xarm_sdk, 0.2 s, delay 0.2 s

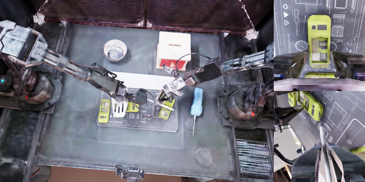R -25 -79 69, -37 72 -58, 25 -53 -81, 7. L -41 77 27, 1 -11 -99, -100 -5 0, 46. Camera -293 4 865, 37 1 -93, 7 -100 2
right.set_servo_cartesian([-24.5, -79.0, 68.9, -125.8, 0.9, 26.5])
right.set_gripper_position(91)
left.set_servo_cartesian([-41.2, 77.1, 27.1, -179.9, -6.4, -87.1])
left.set_gripper_position(615)

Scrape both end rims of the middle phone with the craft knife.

right.set_servo_cartesian([-24.4, -80.1, 73.4, -125.2, 0.7, 26.4])
right.set_gripper_position(0)
left.set_servo_cartesian([-40.6, 64.0, 45.0, -177.1, -3.4, -123.6])
left.set_gripper_position(13)
